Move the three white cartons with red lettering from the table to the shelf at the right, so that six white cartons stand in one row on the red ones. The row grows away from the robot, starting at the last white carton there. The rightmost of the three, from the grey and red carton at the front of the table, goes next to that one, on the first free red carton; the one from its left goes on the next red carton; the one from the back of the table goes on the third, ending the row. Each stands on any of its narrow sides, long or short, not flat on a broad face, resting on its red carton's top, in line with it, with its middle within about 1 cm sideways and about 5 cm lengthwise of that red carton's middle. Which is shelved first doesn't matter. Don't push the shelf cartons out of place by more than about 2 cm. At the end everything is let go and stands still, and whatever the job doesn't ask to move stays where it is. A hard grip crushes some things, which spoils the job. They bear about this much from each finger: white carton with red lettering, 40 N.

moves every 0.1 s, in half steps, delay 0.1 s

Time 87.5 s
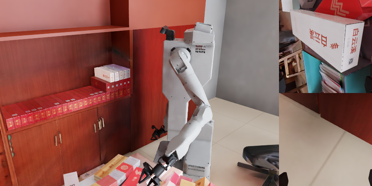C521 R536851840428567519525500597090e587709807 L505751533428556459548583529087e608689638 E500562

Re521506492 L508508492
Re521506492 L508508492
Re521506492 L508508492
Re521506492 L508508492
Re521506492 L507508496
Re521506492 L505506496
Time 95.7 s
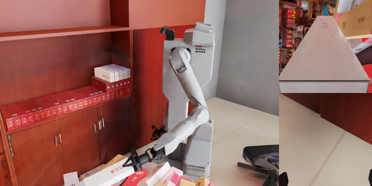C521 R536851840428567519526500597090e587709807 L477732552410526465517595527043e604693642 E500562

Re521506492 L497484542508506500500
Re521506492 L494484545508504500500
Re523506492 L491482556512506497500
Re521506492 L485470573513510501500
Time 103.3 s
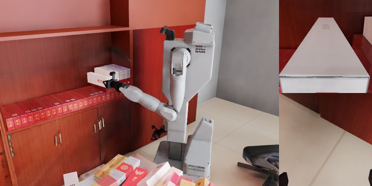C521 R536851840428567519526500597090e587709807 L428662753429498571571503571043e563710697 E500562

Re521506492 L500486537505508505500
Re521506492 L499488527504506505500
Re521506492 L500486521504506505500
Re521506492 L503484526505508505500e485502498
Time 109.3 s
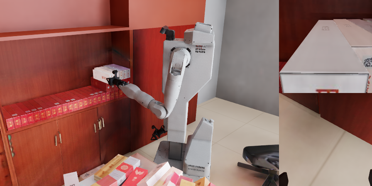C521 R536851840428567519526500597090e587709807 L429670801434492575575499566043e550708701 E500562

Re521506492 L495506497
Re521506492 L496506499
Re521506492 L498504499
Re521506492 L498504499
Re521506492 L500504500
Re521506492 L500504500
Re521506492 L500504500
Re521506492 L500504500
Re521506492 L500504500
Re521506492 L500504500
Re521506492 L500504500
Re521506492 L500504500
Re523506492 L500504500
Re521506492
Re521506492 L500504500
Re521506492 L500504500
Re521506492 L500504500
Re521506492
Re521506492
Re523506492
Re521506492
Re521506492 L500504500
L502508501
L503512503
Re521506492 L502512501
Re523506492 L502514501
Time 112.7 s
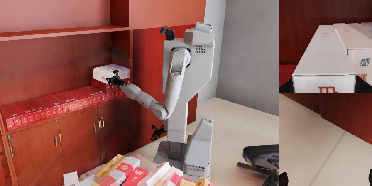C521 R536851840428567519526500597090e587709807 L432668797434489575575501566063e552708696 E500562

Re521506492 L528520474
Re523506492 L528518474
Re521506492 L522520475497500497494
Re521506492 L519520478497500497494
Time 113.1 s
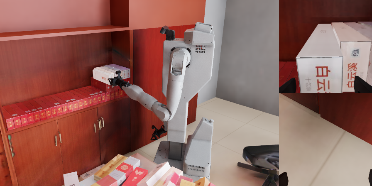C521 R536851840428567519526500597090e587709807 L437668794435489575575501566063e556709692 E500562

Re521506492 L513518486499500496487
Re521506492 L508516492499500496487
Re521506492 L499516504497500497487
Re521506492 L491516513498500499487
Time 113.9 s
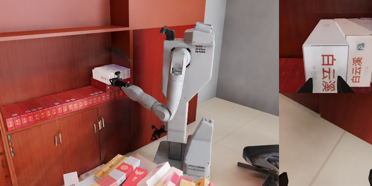C521 R536851840428567519526500597090e587709807 L436670793434491574575500566027e556709692 E500562

Re523506492 L472508535
Re521506492 L472510535
Re521506492 L476510534
Re521506492 L477510531
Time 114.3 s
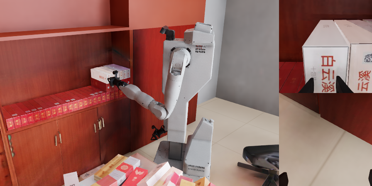C521 R536851840428567519526500597090e587709807 L430670799434491575575500566024e550708697 E500562

Re521506492 L492510515
Re521506492 L504512499
Re521506492 L518514483
Re521506492 L526514472
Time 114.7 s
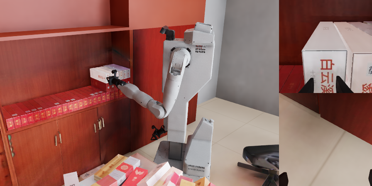C521 R536851840428567519526500597090e587709807 L428668802435490575575500566024e548707700 E500562

Re521506492 L537518461498498499508
Re521506492 L542518455497498497508
Re521506492 L546514448497500497515
Re521506492 L544510450497500497511
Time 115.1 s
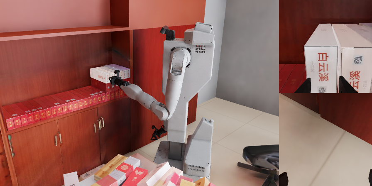C521 R536851840428567519526500597090e587709807 L434667797435489575575500566031e553709695 E500562

Re521506492 L532512464497500497506
Re521506492 L530514473497500497512
Re521506492 L526512474497500497511
Re521506492 L524510475498500499507
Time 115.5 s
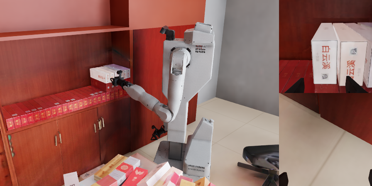C521 R536851840428567519526500597090e587709807 L441666788434489574575500566048e559710688 E500562

Re521506492 L521516478
Re521506492 L515518486
Re521506492 L511514489499500496505
Re521506492 L511512489499500496505
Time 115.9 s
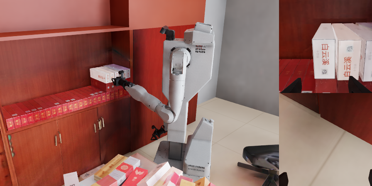C521 R536851840428567519526500597090e587709807 L444665785434489574575501566052e563710685 E500562

Re521506492 L513512488
Re523506492 L513514488
Re521506492 L509518489
Re521506492 L508516492
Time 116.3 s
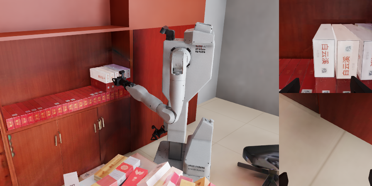C521 R536851840428567519526500597090e587709807 L446665783434489574575500566055e564710684 E500562

Re521506492 L507516494
Re521506492 L505514496
Re521506492 L503516497
Re521506492 L503516497
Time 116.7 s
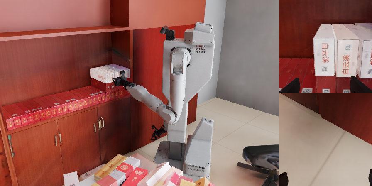C521 R536851840428567519526500597090e587709807 L446665782434489574575500566055e565710683 E500562

Re521506492 L504516499
Re521506492 L502516499
Re521506492 L502512499
Re523506492 L502508499
Re521506492 L500506500
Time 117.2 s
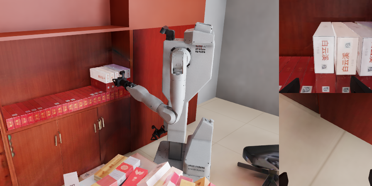C521 R536851840428567519526500597090e587709807 L447666782434490574575500566055e566710683 E500562

Re521506492 L500506500
Re521506492 L500504500
Re521506492
Re521506492
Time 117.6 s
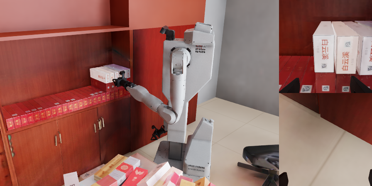C521 R536851840428567519526500597090e587709807 L447666782434491574575500566055e566710683 E500562

Re521506492
Re521506492 L500504500
Re521506492
Re521506492
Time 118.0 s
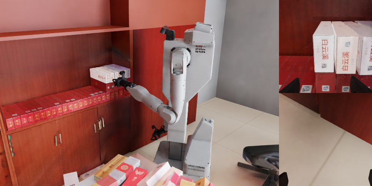C521 R536851840428567519526500597090e587709807 L447666782434491574575500566055e566710683 E500562

Re521506492
Re521506492
Re521506492 L500504500
Re521506492
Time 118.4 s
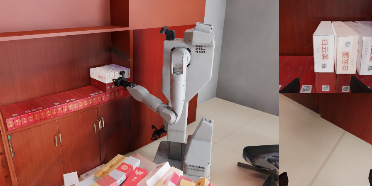C521 R536851840428567519526500597090e587709807 L447666782434491574575500566055e566710683 E500562

Re521506492
done
